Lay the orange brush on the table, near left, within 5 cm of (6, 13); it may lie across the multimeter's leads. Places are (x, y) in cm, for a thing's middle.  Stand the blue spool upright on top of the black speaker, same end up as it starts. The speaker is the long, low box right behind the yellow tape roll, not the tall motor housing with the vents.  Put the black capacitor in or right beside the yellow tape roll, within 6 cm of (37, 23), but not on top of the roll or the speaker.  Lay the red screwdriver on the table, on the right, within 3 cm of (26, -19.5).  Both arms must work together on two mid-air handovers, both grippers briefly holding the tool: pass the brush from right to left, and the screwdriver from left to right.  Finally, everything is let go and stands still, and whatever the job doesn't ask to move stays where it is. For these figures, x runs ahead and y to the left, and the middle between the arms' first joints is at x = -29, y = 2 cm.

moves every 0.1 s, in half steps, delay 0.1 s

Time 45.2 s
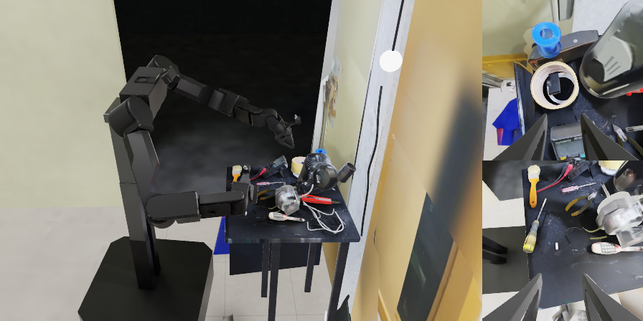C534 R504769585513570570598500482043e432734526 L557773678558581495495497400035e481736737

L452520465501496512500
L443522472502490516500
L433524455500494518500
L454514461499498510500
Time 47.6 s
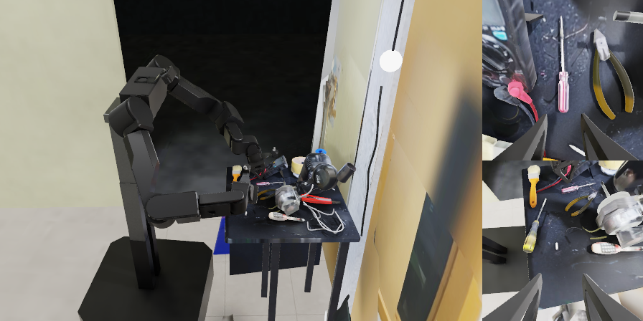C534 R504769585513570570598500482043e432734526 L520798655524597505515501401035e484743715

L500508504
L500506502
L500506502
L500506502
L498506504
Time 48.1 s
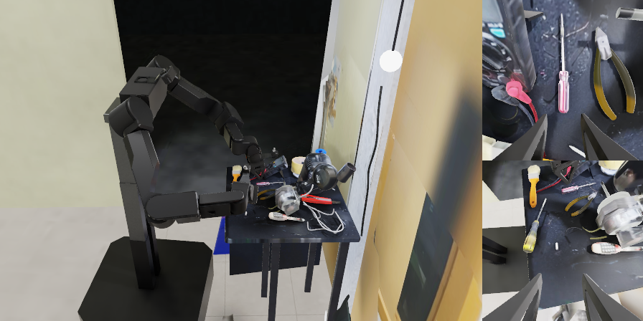C534 R504769585513570570598500482043e432734526 L520798655524597505516501401035e484744715

L500504502
hold
hold
hold
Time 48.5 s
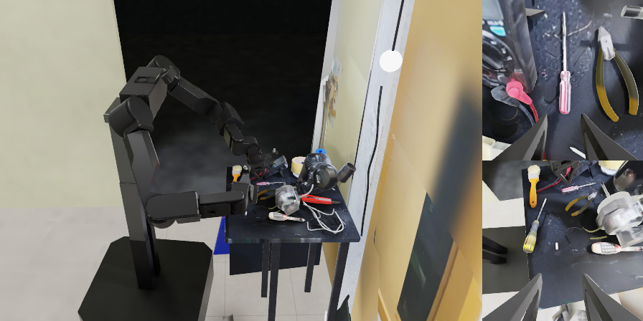C534 R504769585513570570598500482043e432734526 L520799656523597505517501401035e482746715

hold
L502522500501498488500
L504544500503498475500
L488560499501500492500
L490552501
L511524507
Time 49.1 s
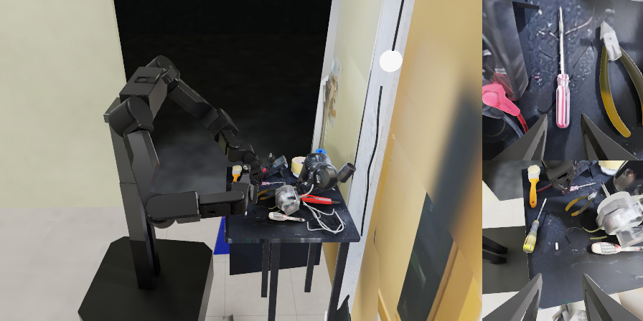C534 R504769585513570570598500482043e432734526 L520808655533594506516500401035e476754714

L511516505e481520492
Re501488494 L502514500e481520492
Re503486494 L492520499
R499502494 L496512500
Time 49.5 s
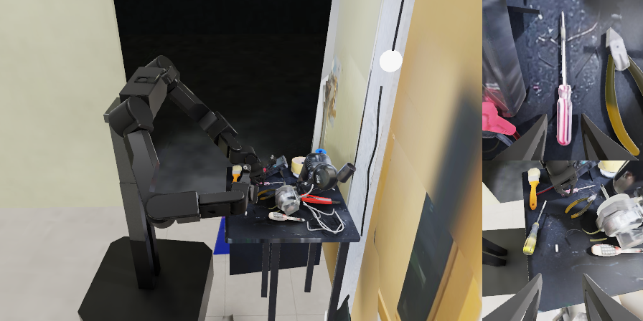C534 R504769585513570571598500482043e432734525 L522809656535594506517500401035e474756713

L502504502
L500502500500500500472
L498502498500500500472
L498502498500500502484
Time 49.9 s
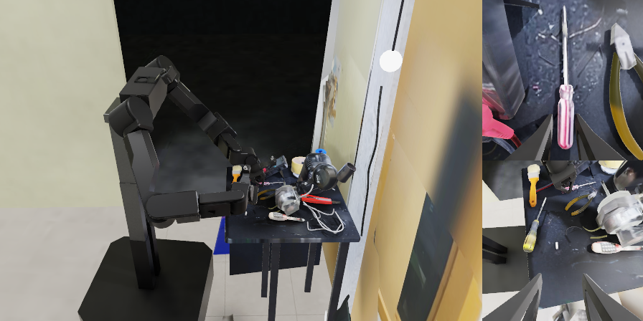C534 R505769585513570570598500482043e432733525 L523810656534594506517500401014e473757713

L496502498500500502495
L498502498500500502495
L498502498500500502494
L483476496
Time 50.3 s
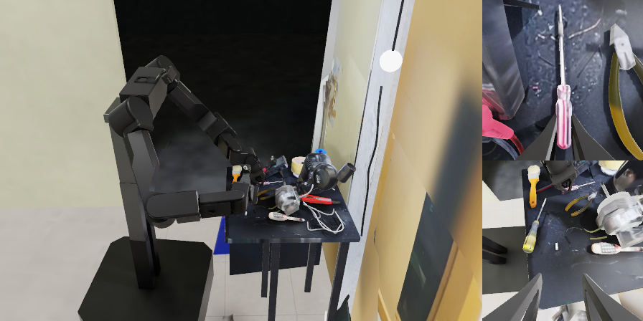C534 R505769585513570570598500482043e432733525 L523810656534594506517500401014e473757713

L469450493
L479448490499506494490e515482510
L496432500501508488490e526468517
L487428511501504492490
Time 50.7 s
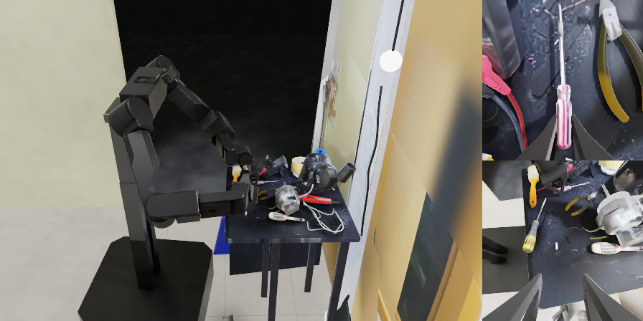C534 R505769585513570570598500482043e432732525 L513805653529596506518500402014e476754712

Re501488494 L495424511505510487490
Re501486494 L505442506506524485490
R498500496 L503468508510534485490
L500478518513536487490
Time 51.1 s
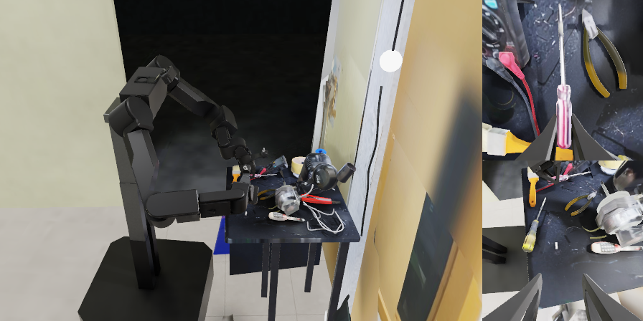C534 R505769584513571569598500482043e432731524 L511796651535594505504504400014e481748714

L506472517510536485490
L511464513510536481490
L505466513510538483490e522456536
L503468512510538483490e524452534
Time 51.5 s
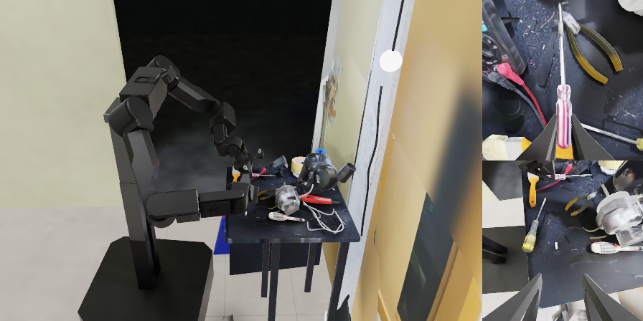C534 R505769584513570570598500482043e432731524 L510794652541591501481510402014e482745719

L506466515512538483490
L505468513512538483490
Re504488496 L503470512510538485490
Re503486494 L505468513510536485490
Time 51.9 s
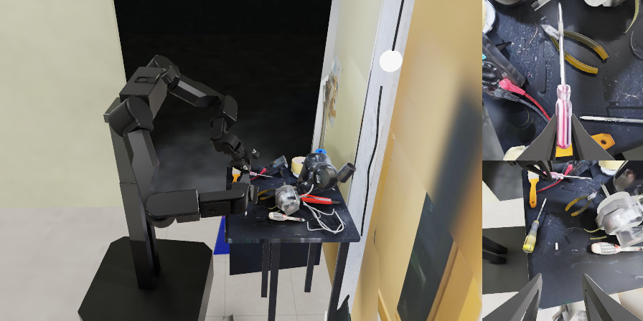C534 R504770585513570571598500482043e432731524 L508791651548587495453521414014e485738724

R499496494 L505468513510536485490e520448532
R504492498 L507468511510538483490e519446530
R504496502 L505468512510536485490
R502498500 L505470513511534487490
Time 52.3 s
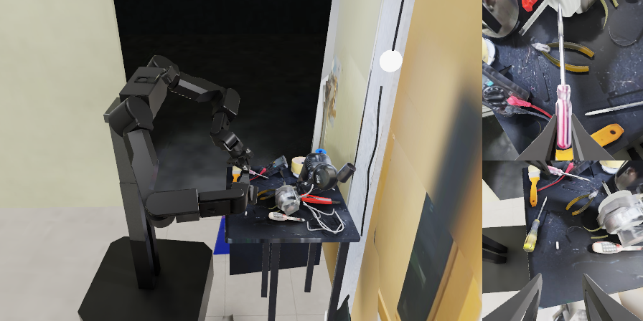C534 R504769584512571570598500483043e433730523 L507787650552584487434530431014e488731727

R502498500 L505472512512536485490
L509468511510536483490
L509468509510536485490
L511470509511536487490
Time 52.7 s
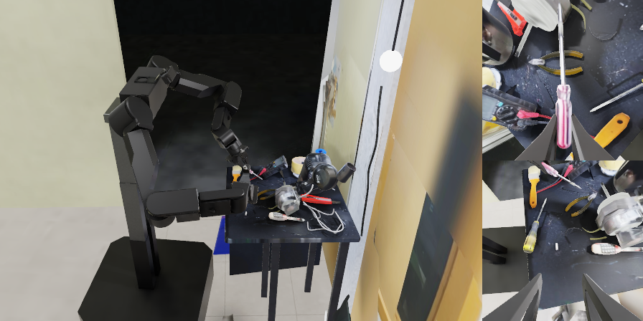C534 R504769585513570570598500483043e433729523 L507784649554582478421540454014e490724731

L515470506510536485490
R503502530 L517472508510534485490
R506502560498498502500e526504513 L517476510511532487490
R498498561502492500500e526504513 L517480512507518489490e498472522
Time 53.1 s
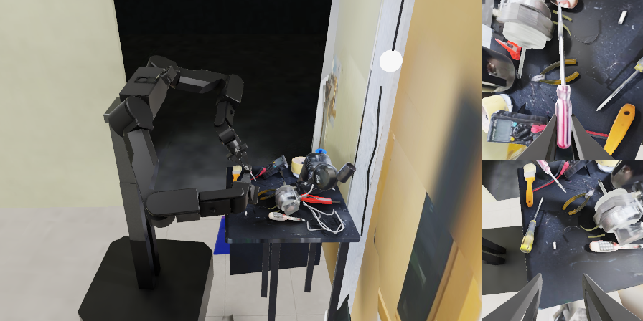C534 R505770586514572568598501479043e434729524 L507781647552580469414547479014e491717733

R502494574504488498500 L522482514507514489490e498476520
R504500578502492500500 L519486510505520489490
R504498592504490500500 L527484511505520487490
R502498596506490499500 L534482516509520487490
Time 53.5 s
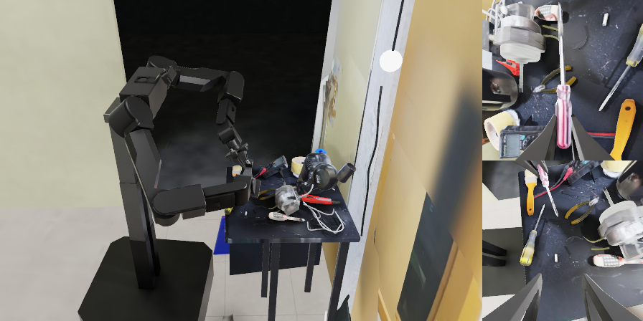C534 R507770599511572568599500483043e439731528 L507780645550579463414551494014e492712733

R504500592504492500500 L530486515511522487490
R501502588504492500500 L530486513509520487490
R501510586504490498500 L526486515505510489490
R500520574502492498500 L522488518503500492490
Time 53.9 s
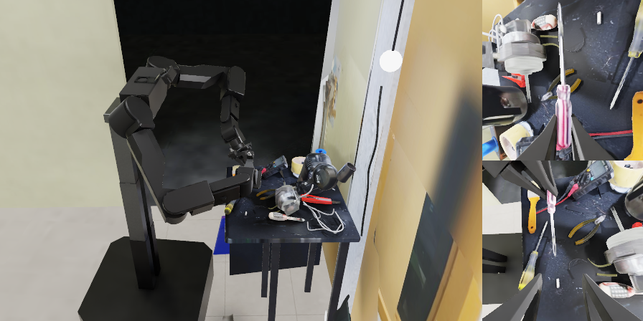C534 R508772613510572569599500487043e445736534 L510779644548578460417555509014e493708733

R499520564504494502500 L514492517
R497522551504496504500 L514492515
R496526539 L514490515
R497526530 L514490515
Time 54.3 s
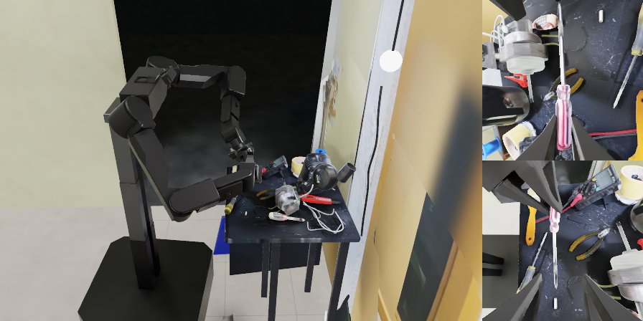C534 R510773621509571570599498489043e449739539 L510779645548578460418556509014e493707733

R493528529 L511492513
R489528527 L505496508
R487530528
R489530525
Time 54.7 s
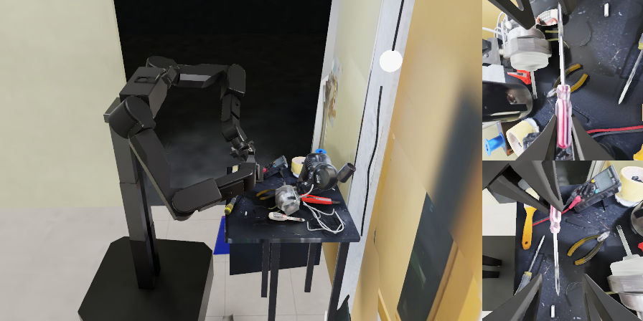C534 R510775624510571570599498489043e450741541 L511778646550577461418557509014e493706734

R489528525
R487526526
R486524520
R486520518
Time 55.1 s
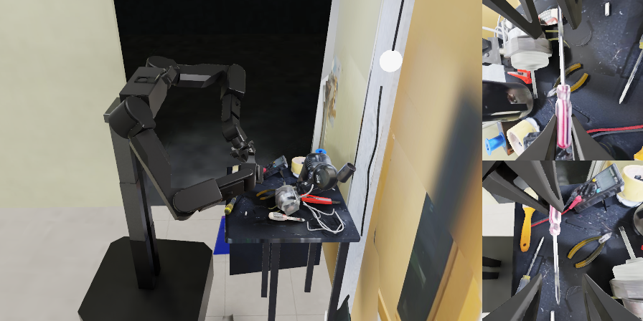C534 R510777626509571570599498489043e450742542 L511778647550577461418557509014e493706734

R487518513
R487516513
R487518513
R487516513
R489512511
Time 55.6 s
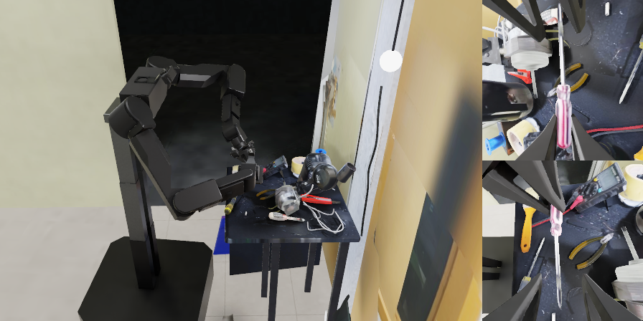C534 R510779627508571570599499489043e450743543 L511778647550577461418557509014e493706734

R495506507
R498502502
hold
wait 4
R500500500500500500460
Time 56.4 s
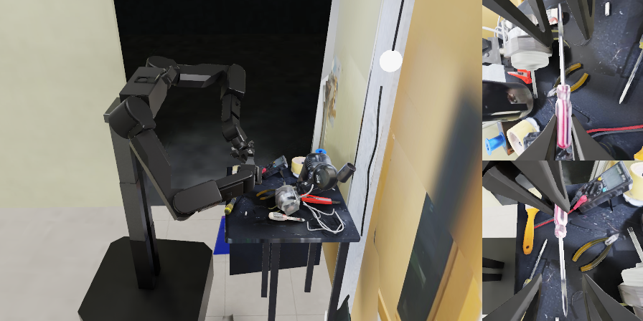C534 R509779627508571570599500489043e450744544 L511778647550577461418557509014e493706734

R500500500500500500460
R500500500500500500472
R500500500500500500492
L504498500
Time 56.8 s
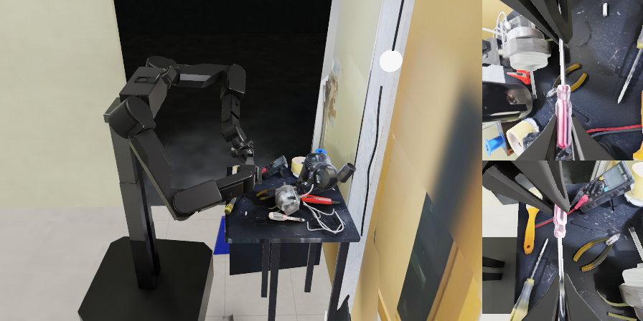C534 R509780627507571570599500490004e450744544 L511778647550578461418557510014e493706734

L504498500
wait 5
L500500500498500500525
L500500500498500500525
L498502500500500502520
hold
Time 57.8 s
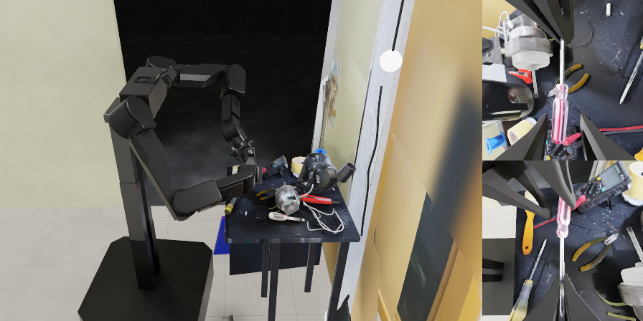C534 R509780627508571570599500488003e450744544 L512778647550577461419558508036e493706735

hold
hold
hold
R496494484500506500498 L486480518
R495490468500514498498 L476458535498498504500
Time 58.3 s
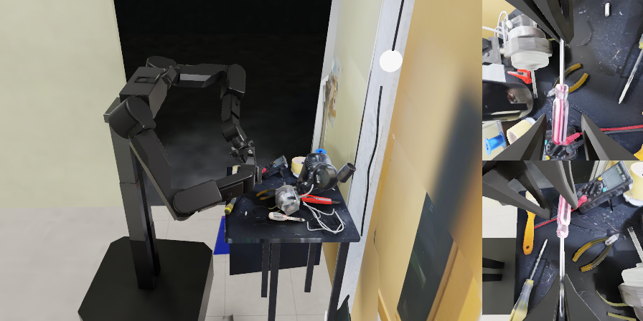C534 R509780627508571570599501488003e449744543 L511778648550578461418557508036e492705737

R490488461500514498498 L472448539496498504500
R492486449498524498498 L486458542489490513500
R495478450500536498498 L491478547485482526500
R487478449500538498498 L509484561484476524500
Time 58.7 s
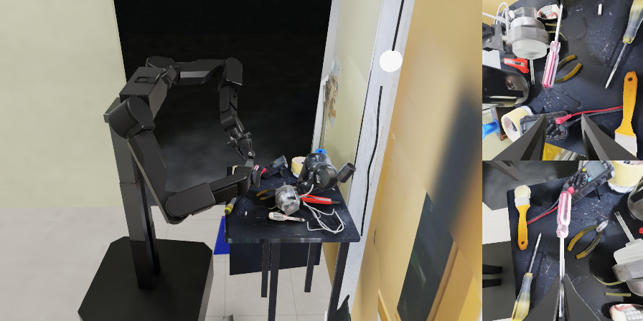C534 R510778619522571567595501469003e441744538 L507771657543581461411546498036e487700747

R483480450500536498498 L513486563484476524500
R491478451502536498498 L510486559484478524500e451496566
R492480449500538496497 L517488563484476524500e448496562
R498486446498538496497 L516494540490484515500
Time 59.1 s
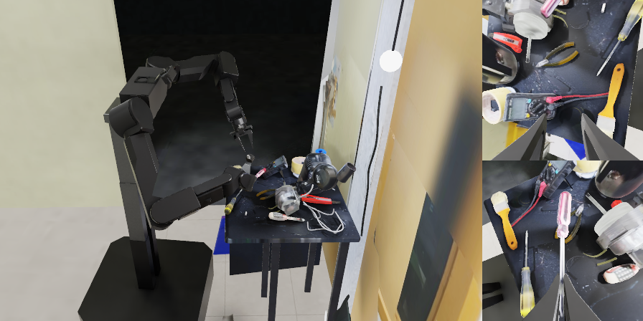C534 R509776609540571558582501443003e430746533 L509767668534583456406528479036e479698758

R499488452500536498497 L506514521501494506500
R511492451500538498497 L498512500
R515494450500538496497 L494512497
R517500454498540498497 L496512496
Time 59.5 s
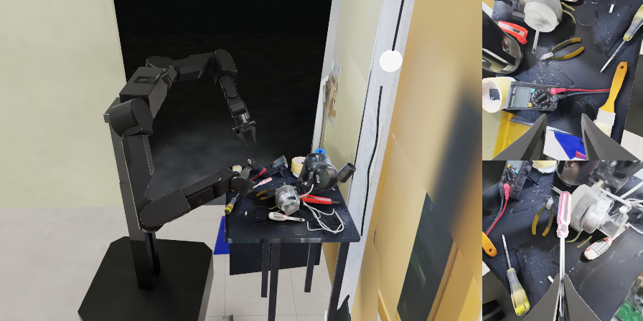C534 R511776599555571544562501422003e423749532 L510767672534584457406526476036e476697762

R520502460500538498497 L493512495
R523504471502536498497 L496508496
R527508475502538498497e496542537 L497504494
R528510477504538498497e498542542 L499502494
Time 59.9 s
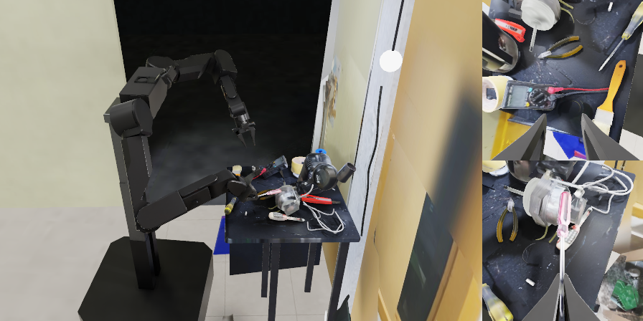C534 R516778590565572525537498407003e420754536 L510768672534584457406525476036e476698762

R527516475506540499497 L499502494
R527526469502540500497
R527532469500540500497
R524552477502526502497
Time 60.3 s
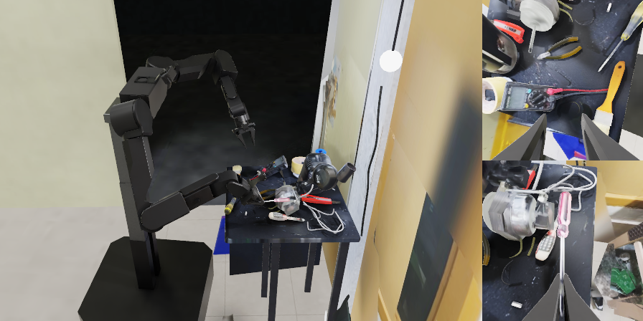C534 R522781584571570506509499400003e421760543 L509768671533584457406525477036e477698761

R524566481502512504497
R519572472501508506498
R512574481500506504498
R505570493
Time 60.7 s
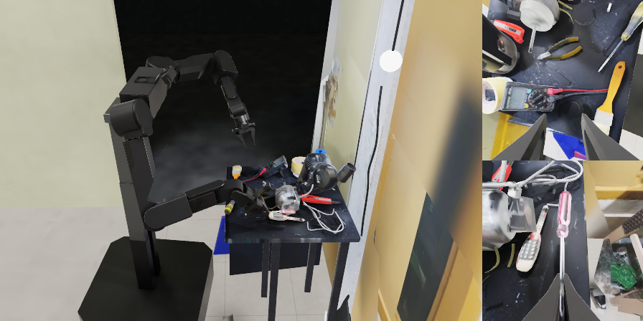C534 R527792581572569502504499400003e423764548 L510768671533584457406525477036e477698761

R500568500
R498558498
R498536500
R496530502
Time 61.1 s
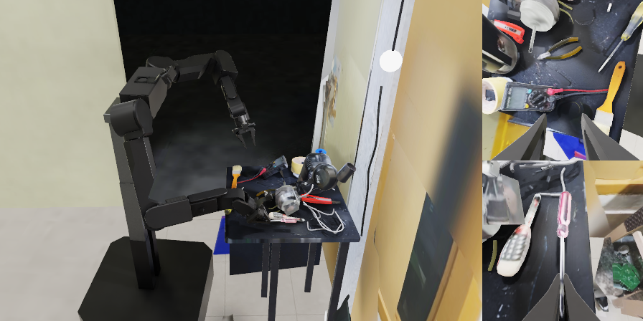C534 R528801580571570501502499400003e422765550 L510768671533584457406525477036e477698761

R499528506
R497532506
R497530506
R496526504
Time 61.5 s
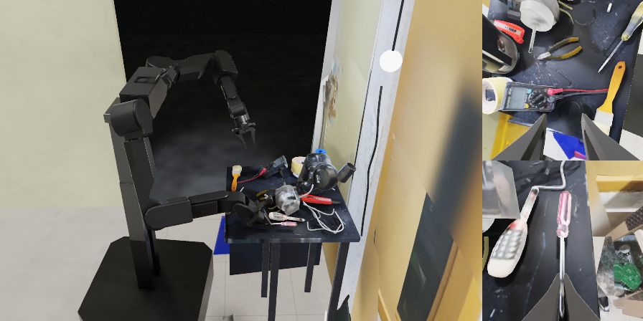C534 R528805581572570501503499400003e423766551 L510768671533584457406525477036e477698761

R496524504
R496522504
R496522504
R496518504
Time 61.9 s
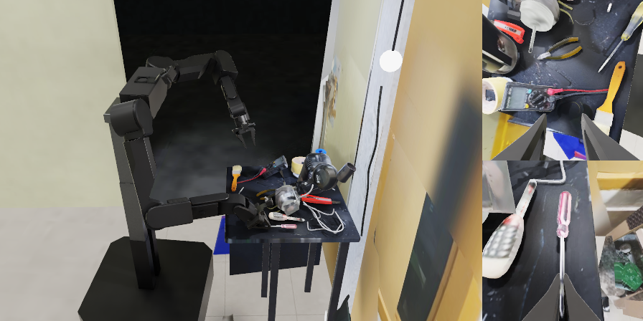C534 R529808581572570501503499400003e423766552 L510768671533584457406525477036e477698761

R494512505
R494508505
R497506506
R496506504
R497506506
R496504504
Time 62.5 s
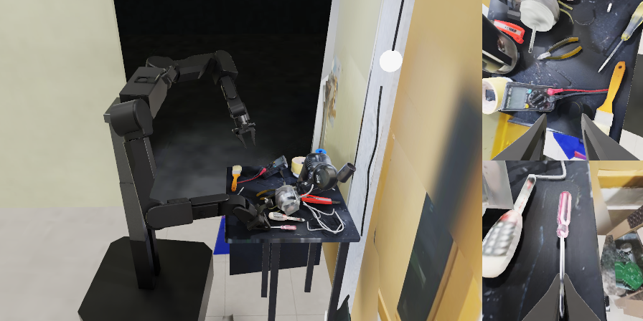C534 R528809581571570502503500400003e423766552 L510768671533584457406525477036e477698761

R498504502
hold
hold
hold
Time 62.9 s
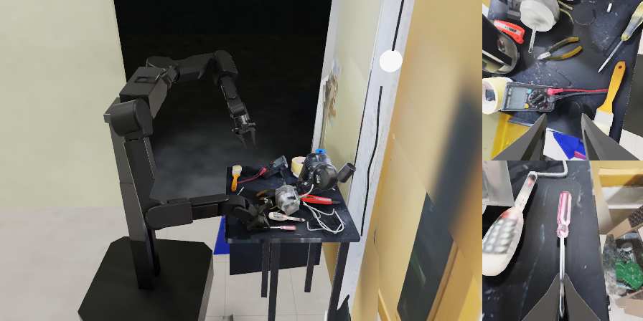C534 R528809581571571502503500400003e423767552 L510768671533584457406525477036e477698761

hold
R500500500500500500520
R500500500500500500520
R500500500500500500515
hold
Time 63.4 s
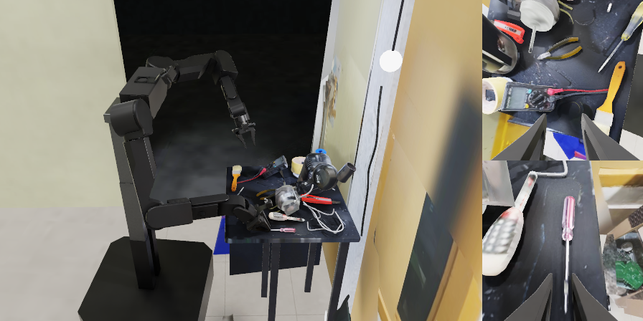C534 R528809581571571502503500400020e423767552 L510768671533584457406525477036e477698761

hold
hold
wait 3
R484466500
R466434500
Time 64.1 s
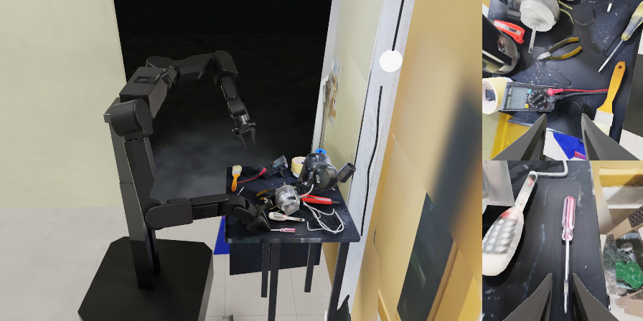C534 R527809582569572501502500400021e421766551 L510768671533584457406525477036e477698761

R455402495499498494500
R451394477497500492500
R448396469497500492500
R445400476497498492500
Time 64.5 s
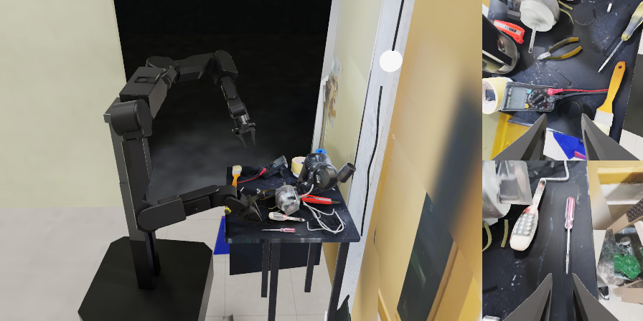C534 R516794582569573503503501400021e415765546 L510768671533584457406525477036e477698761

R466432480497500494500
R489462487497500494500
R501482490
R501490488
